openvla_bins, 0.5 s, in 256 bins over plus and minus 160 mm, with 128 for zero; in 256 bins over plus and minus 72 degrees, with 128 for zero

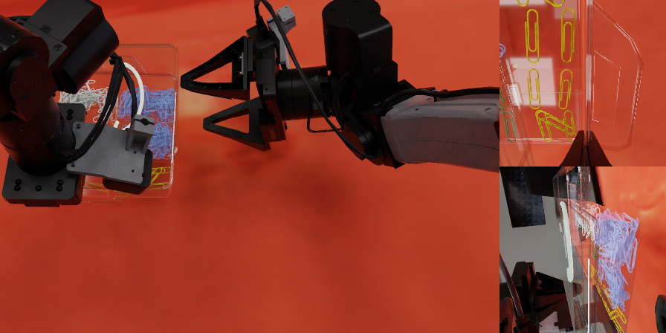R -51 -73 657, -99 7 16, 17 41 90, 94. L -198 20 624, -5 42 91, 1 91 -42, 2. Camera 712, 3 -38 -92

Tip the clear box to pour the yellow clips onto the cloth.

105 128 129 128 119 132 246 128 128 128 128 128 128 0
